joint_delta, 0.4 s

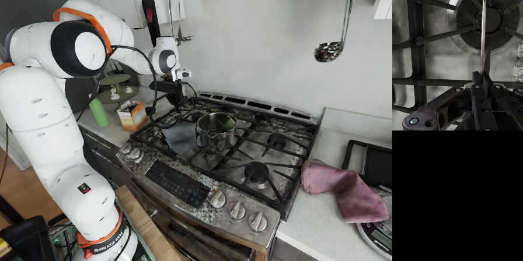R joints 12 5 16 -116 -2 121 15, 510 264 129, 2 0 -100, -24 97 -1, 6. Camera 53 -485 583, 49 67 -56, 76 -64 -10

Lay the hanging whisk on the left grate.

R497624490571485487508494
